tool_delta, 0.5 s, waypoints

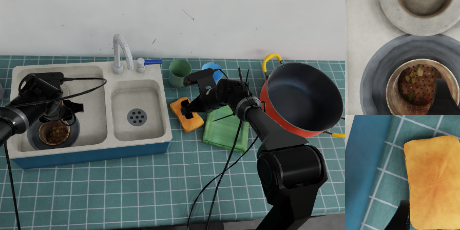R 182 774 417, -18 94 29, 90 4 43, 87. L -218 755 353, -6 96 27, 99 2 17, 30. Camera 866, 12 89 44, 99 -13 0

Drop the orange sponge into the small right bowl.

R474488556499493488501 L479506485502505492501
